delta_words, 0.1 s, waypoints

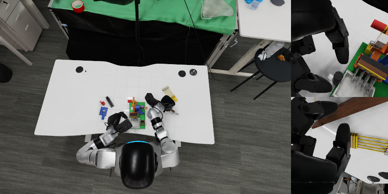R 122 1055 345, 3 100 1, 57 -2 82, 23, tips 4 70 133, 2 101 128, -42 45 65. L -132 1026 220, 47 88 1, 5 -1 -100, 39, tips 12 -61 128, 11 -108 133, -36 -43 61. Camera 1091, 0 93 36, 100 0 0

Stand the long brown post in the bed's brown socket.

R left 1 down 15 near 1 tipleft 1 open 7t500501500i500499500 L right 0 tipaway 0 open 6t500499500i500501500m500500500
